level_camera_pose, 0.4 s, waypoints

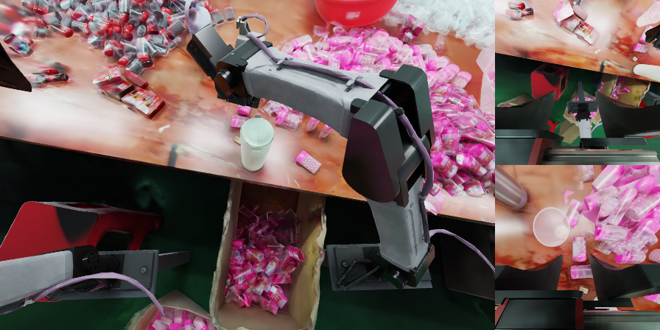R -7 493 384, 16 73 67, 96 4 -27, 58. L -361 248 215, 1 88 48, 100 -1 0, 87. Camera 558, 1 94 34, 100 -1 0
R498623346516573567596504473058 L410562304501588548600499500087

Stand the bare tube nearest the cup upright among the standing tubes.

R499626346519572567596500472058
